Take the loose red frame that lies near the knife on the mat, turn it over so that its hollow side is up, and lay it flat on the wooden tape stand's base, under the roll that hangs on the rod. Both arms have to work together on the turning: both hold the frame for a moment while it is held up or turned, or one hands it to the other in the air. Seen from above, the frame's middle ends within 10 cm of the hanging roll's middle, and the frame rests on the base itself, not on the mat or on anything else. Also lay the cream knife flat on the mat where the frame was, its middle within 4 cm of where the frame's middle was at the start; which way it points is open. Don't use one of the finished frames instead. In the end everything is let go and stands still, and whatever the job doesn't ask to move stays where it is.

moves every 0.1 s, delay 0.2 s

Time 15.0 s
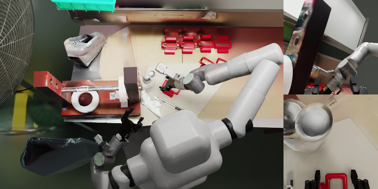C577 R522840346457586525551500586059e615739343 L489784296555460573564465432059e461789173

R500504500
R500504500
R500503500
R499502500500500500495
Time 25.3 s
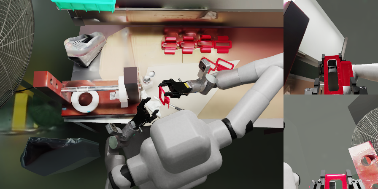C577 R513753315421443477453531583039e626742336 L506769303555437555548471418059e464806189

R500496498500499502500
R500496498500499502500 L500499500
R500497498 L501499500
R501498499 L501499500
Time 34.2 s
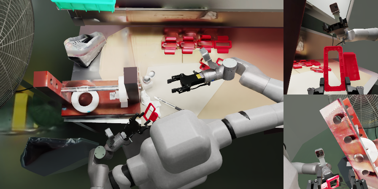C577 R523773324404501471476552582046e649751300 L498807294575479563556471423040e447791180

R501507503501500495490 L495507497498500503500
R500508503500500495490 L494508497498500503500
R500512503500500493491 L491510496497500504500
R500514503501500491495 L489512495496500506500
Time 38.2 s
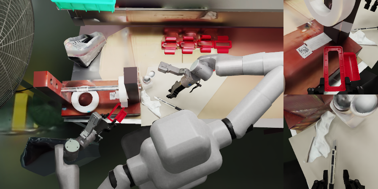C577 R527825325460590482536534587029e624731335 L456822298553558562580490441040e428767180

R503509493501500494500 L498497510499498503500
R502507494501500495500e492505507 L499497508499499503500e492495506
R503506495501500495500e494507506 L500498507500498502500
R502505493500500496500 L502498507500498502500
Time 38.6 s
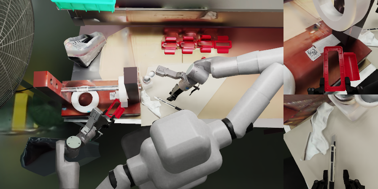C577 R528828324466593485539529587029e621731337 L454821302548561563582494443040e426767182

R502505494500500496500 L503500506
R501504495500500497500 L503499506500499501500
R502504495501499497500 L502500505
R502504496e497505503 L503499505500499501500
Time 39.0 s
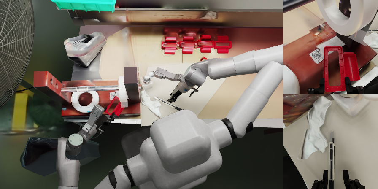C577 R529829322471595485541526587029e619732339 L454821305544562564584496446040e424766184

R502503495500500498500e498507503 L502499505
R501503496500501498500 L503499504500499500500
R501502497 L502500503
R501502497500500498500 L502500503500499500500
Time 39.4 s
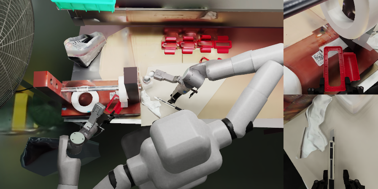C577 R530831321474596487542524587029e617733340 L454821307542563565585497447040e423766186

R501502497 L502499503
R501502497500500498500 L503499502500500501500
R501502497 L502500502
R501502497500500498500 L502500503500499500500
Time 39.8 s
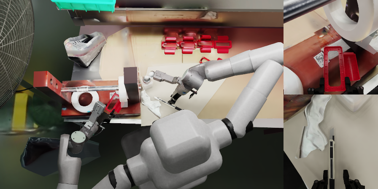C577 R530831321476596487543522587029e616733341 L454821308541564566585499448040e422765187

R502503497 L501500503
R501502497500499498500 L502500502
R501502497 L502500502500499501500
R500502497500500499500 L501500503
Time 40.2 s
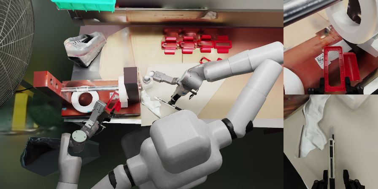C577 R531832320478597488544521588029e615734342 L454821309540564566586499449040e421765188

R501503497 L503499503e495494505
R501502497500500499500 L502499502
R501501497
R500500498
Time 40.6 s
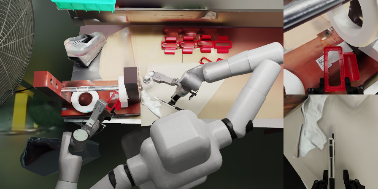C577 R531833320479597489544520588029e615735342 L455820310539564566586500450040e420764189

hold
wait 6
R502504496 L500504503
R503506494 L500506505
R504508491 L500508505
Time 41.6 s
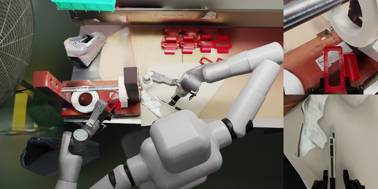C577 R531833319479597489544520588029e614736343 L454821311539564567587500450040e419763190

R504507492 L500506505
R505507492 L500506505
R504506494 L500505504
R504506495 L500505503
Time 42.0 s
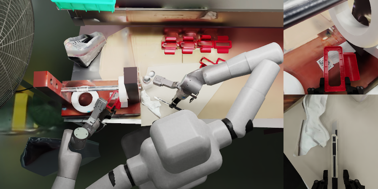C577 R532836316480597488544520588029e614738343 L454824313539564567587500450040e416760194

R503504497 L500503502
R502504497 L500502501
R502504498 L500502501
R503505497 L500503501
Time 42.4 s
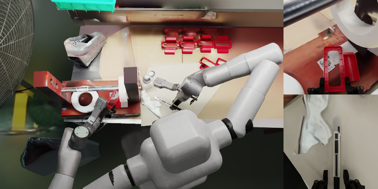C577 R533837315480597488544520588029e614739343 L454825313539564566587500450040e414758196

R502505497 L500503501
R502504497 L500502500
R502504498 L501502500
R502504498 L501502500
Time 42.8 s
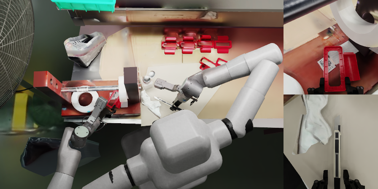C577 R533839314480597488544520588029e614740343 L454826314539564566587500450040e414758197

R502504498 L500502500
R501503498
R501503498 L500502501
R500503499 L500502501
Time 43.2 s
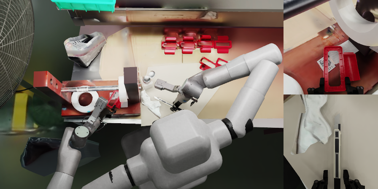C577 R534840313480597488544520588029e614741343 L454827314539564566587500450040e413757197

R500503500 L500503500
R500503501 L500502500
R500503501 L500503499
R500504500 L500503500
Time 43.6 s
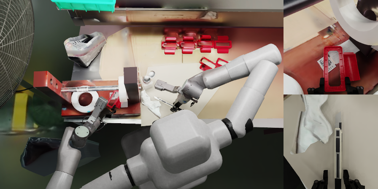C577 R534841313480597488544520588029e614742343 L454827314539564566587500450040e413756198

R499503500 L500503500
R499503500 L501502499
R500502500500500500495 L500502499499499500516
R501502500500500499495 L500502499499499500516
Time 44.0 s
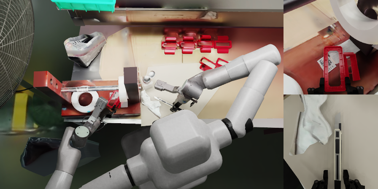C577 R533842313479597488544520588029e614743343 L454828314539564567586500450040e412756199

R502502500500501499490 L502501499500500500512
R502501499499501500490 L502500499
R501501499499500500490
R501501501500500500492
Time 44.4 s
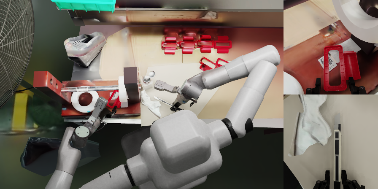C577 R533842313480597488544520588016e614744343 L454828314538564567587500451054e412756199

R501500501500501500493
R501500501500501500494
R501500501500501500495
R501500501500500500495
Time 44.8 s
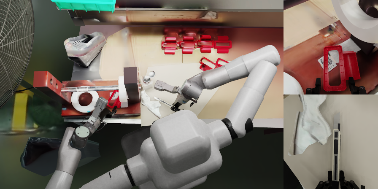C577 R534842313480597488544520588013e615744343 L454828314538564567587500451054e412756199

R501500501500500500505
hold
hold
hold
R501495504 L499496499
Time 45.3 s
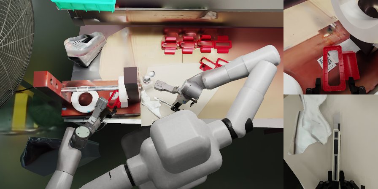C577 R534842313480597488543520588013e615743343 L454828314538564566587500450054e413757197

R502490507 L498492497
R501487510 L497488497
R501486510e502479497 L496488497
R500491507e498480499 L497491498
R501495512 L496492497
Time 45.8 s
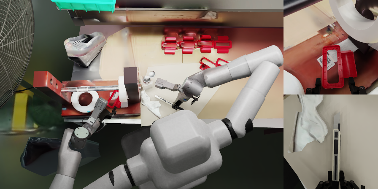C577 R535838316480597487544521587013e617740342 L453825312538564566587500450054e416761193

R502498512 L495492494
R503499516501501500500 L494491494
R504499516 L493491494
R504499516 L493491493
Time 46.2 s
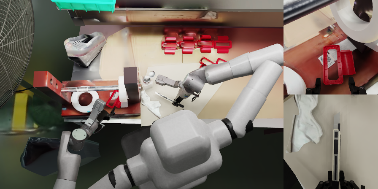C577 R535837320480597488544520588013e617737341 L452822310538564566587500450054e419763189

R504500516 L493491493
R503500512 L495494495
R503501510e501495499 L494493494
R502502509e500495499 L493492492
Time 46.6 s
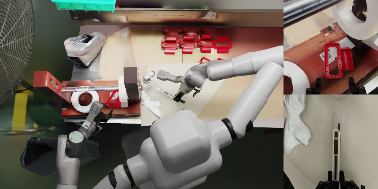C577 R537837325480597488544520588013e619736340 L450819307538564567587500450054e423766185

R502503511501501500500 L492491492
R502504509 L492491491
R503504508 L492492492
R503504507 L493493493
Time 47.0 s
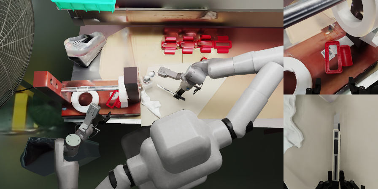C577 R537838329480597489544519588013e620736339 L448816304539564566587499450054e427767182

R502503506 L494494494
R502503503 L495494494
R501503501 L495495495
R501504500 L495495495
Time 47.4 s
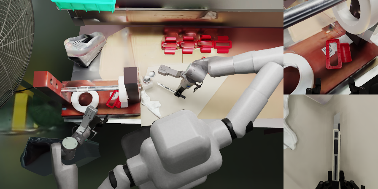C577 R538839331480597489545519587013e620736339 L445813301538564566587500450054e430768179

R501504500 L495496496
R501503499 L495496496
R500503499 L496496496
R500503499e496496502 L496497497
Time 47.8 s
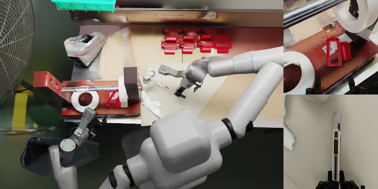C577 R538840332480597489545519587013e620736339 L444812299539564566587500450054e432768178

R500502499e496496502 L496497498
R500501500 L497497498
R499501500 L496498497
R499502500 L497498497
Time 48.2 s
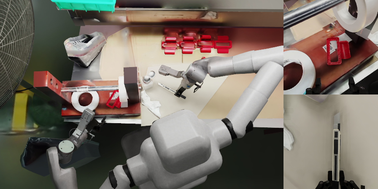C577 R538841331480597489545519587013e619736340 L443810298538564567587500450054e433768177

R499502499 L497498498
R500502499 L497498499
R500502499 L497498498
R500502499 L497498498
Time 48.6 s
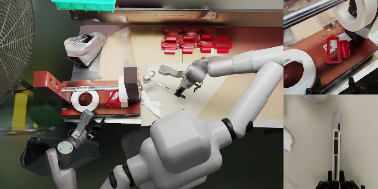C577 R538841332480597489545519587013e619736340 L443810297539564566587500450054e434768176

R499502499 L497499498e500495499
R499502499 L497499498
R499502499 L497498498
R500502499 L497498499
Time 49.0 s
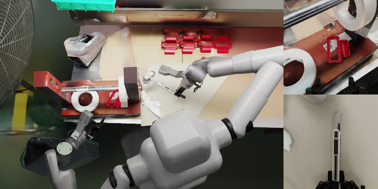C577 R538842332480597489545519587013e619736340 L442809296538564567587500450054e434768175

R500502499 L497498499
R500501499 L497498499
R499501499 L498499499
hold
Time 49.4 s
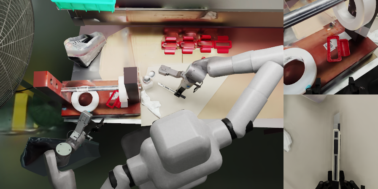C577 R538842332480597489545519587013e619736340 L442808296538564566587500450054e435767175

hold
hold
R500501499499500500516
R500500499499500500516
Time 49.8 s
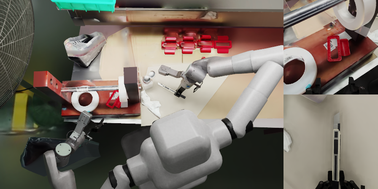C577 R538842332480597489545519587013e619736340 L441809295538564566587500450054e435767175

R500500499500500500512
hold
hold
hold
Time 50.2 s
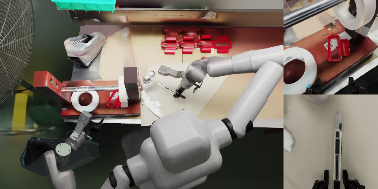C577 R538842331479597488545520587027e619736340 L441808295538564567587500450054e435767175

R501501501
R502495501500500499533
R503489502500500499533
R502485503501500500523
R500487503501501501506
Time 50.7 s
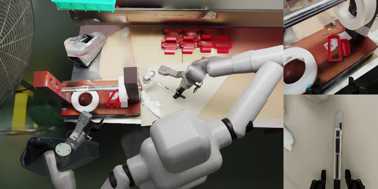C577 R539840331481597488545520587055e619735340 L441808295538564567587500450054e435767175

R503488504
R506488506
R507487507
R507487508
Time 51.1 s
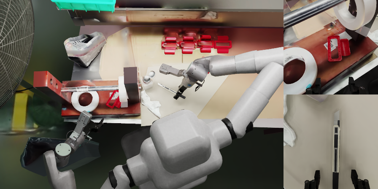C577 R540836332481597488545519587060e622734337 L441808295538564567587500450054e435767175

R507487508
R507487508
R505490506
R505490506
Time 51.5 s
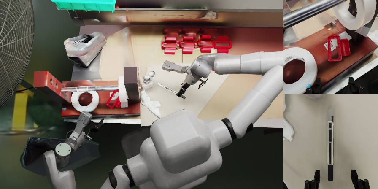C577 R544831335481597489545519587060e627733333 L441808295538564567587500450054e435767175

R507489506
R508487507
R507487508
R507487508
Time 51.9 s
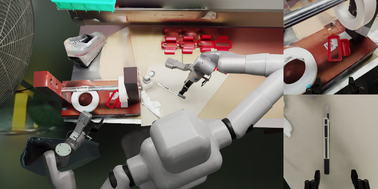C577 R547828337481597488545519587060e630734330 L441808295538564567587500450054e435767175

R508488508
R505490507
R502494504e502495497
R500497502e500494499
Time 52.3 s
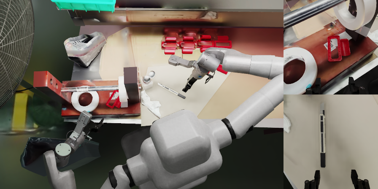C577 R550824339481597489545519587060e633734327 L441808295538564567587500450054e435767175

R500499502
R499499501
hold
hold
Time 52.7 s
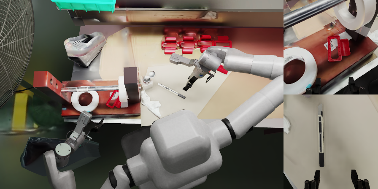C577 R550824340480597489546519587060e634733326 L441808295538564567587500450054e435767175

hold
hold
hold
hold
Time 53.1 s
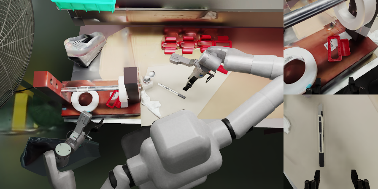C577 R550824340480597489546519587060e634733326 L441808295538564567587500450054e435767175

hold
hold
hold
hold
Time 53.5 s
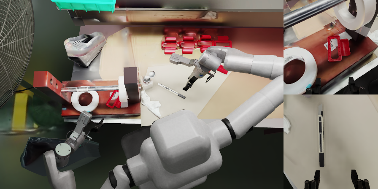C577 R550823340480597489546519587060e634733326 L441808295538564567587500450054e435767175

hold
hold
hold
hold
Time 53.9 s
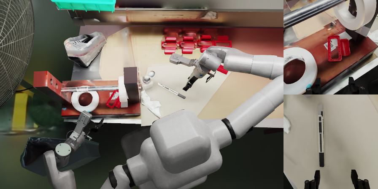C577 R550823340480597489546519587060e634733326 L441808295538564567587500450054e435767175

done
